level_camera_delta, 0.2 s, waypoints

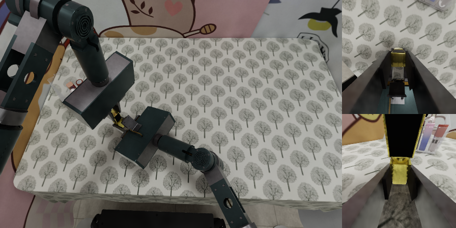R -164 498 231, -78 41 48, 53 0 85, 21. L -166 429 234, -15 99 7, 53 2 85, 20. Camera 527, -2 88 47, 100 2 0

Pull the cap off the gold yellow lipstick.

R502504499500500498479 L502481501501501499480
